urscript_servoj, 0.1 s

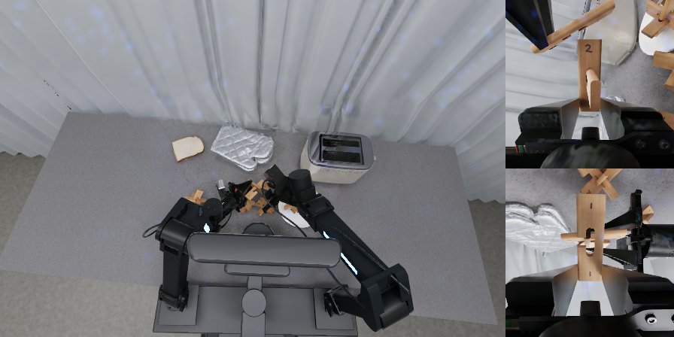R joints 24 88 56 -12 -22 -11, 353 -25 230, 43 61 -67, -73 67 14, 27. L joints -22 121 30 84 21 -101, 385 32 163, 72 -67 -14, -28 -10 -96, 27. Camera 73 25 1054, 39 0 -92, 3 -100 1
servoj([0.4164, 1.5437, 0.9754, -0.2080, -0.3775, -0.2001]) # right
rq_move(173) # right
servoj([-0.3776, 2.1176, 0.5270, 1.4669, 0.3727, -1.7671]) # left
rq_move(173) # left

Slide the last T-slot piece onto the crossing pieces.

servoj([0.4269, 1.5696, 0.9812, -0.1915, -0.3645, -0.1955]) # right
rq_move(208) # right
rq_move(208) # left
